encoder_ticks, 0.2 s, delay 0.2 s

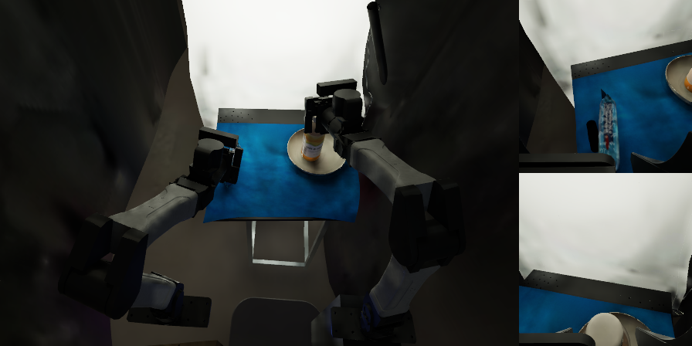R joints 16 103 74 6 0 0, 512 -108 185, 89 24 -38, 26 -97 0, 73. L joints -18 79 40 10 -9 0, 375 157 115, 86 -12 -49, -18 -98 -8, 62. Camera -123 27 852, 55 3 -84, 7 -100 1
2225,3216,2893,2117,2052,2051,73,1848,2946,2498,2157,1949,2051,62

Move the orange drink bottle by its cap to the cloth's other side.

2222,3217,2892,2131,2045,2047,74,1839,2886,2527,2065,1942,2042,62
